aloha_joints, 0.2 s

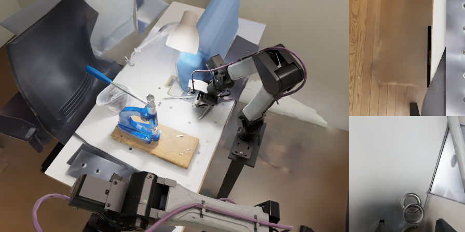R joints -37 79 25 -18 -25 -49, 231 -317 34, 49 16 -86, 28 -96 -2, 32. L joints 13 73 91 -79 5 10, 270 278 323, 49 2 -87, 3 -100 0, 90. Camera 53 369 977, 22 -51 -83, -92 -39 0
[0.228, 1.274, 1.585, -1.382, 0.093, 0.177, 1.00, -0.646, 1.372, 0.443, -0.311, -0.434, -0.854, 0.36]

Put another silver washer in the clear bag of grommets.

[0.228, 1.274, 1.585, -1.382, 0.093, 0.177, 1.00, -0.640, 1.392, 0.432, -0.250, -0.424, -0.843, 0.37]
